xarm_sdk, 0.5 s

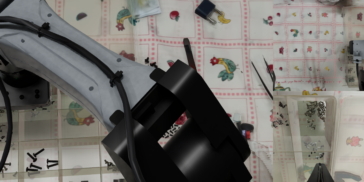R 305 87 61, 3 2 -100, 100 3 3, 3. L 276 278 294, 45 1 -90, 0 -100 -2, 98. Camera 15 -52 825, 34 -1 -94, -4 -100 0
right.set_servo_cartesian([304.7, 86.5, 61.1, 178.1, -1.3, 92.0])
right.set_gripper_position(25)
left.set_servo_cartesian([275.7, 277.9, 294.3, -179.0, -26.5, -0.4])
left.set_gripper_position(850)

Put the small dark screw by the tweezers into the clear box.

right.set_servo_cartesian([297.5, 83.3, 26.3, 180.6, 0.6, 91.9])
right.set_gripper_position(12)
left.set_servo_cartesian([275.9, 277.9, 294.6, -179.0, -26.6, -0.4])
